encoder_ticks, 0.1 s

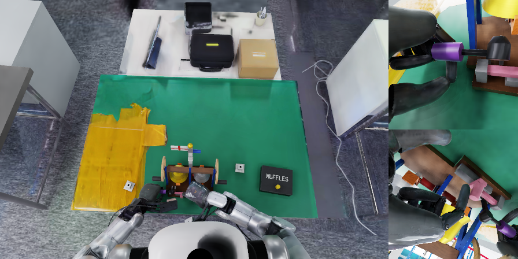R joints -27 -10 67 -75 68 10 -4, 303 16 35, 22 18 -96, 48 83 27, 57, tips 82 124 76, 42 147 148, 26 99 68, 2 107 71, -20 113 68. L joints -8 24 -42 -86 -39 -8 13, 315 157 9, -1 -36 -93, -92 37 -14, 0, tips 39 -126 64, 8 -118 139, -8 -97 68, -29 -99 69, -49 -98 67. Camera 79 14 1326, 41 -2 -91, -3 -100 1
1736,1935,2807,1190,2827,2166,1998,57,82,124,76,42,147,148,26,99,68,2,107,71,-20,113,68,1956,2323,1568,1069,1609,1951,2195,0,39,-126,64,8,-118,139,-8,-97,68,-29,-99,69,-49,-98,67

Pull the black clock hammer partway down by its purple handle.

1732,1929,2805,1168,2823,2184,1998,55,82,124,76,42,147,148,26,99,68,2,107,71,-20,113,68,1951,2324,1576,1074,1635,1942,2179,30,44,-128,76,7,-121,141,-8,-97,68,-29,-99,69,-49,-98,67
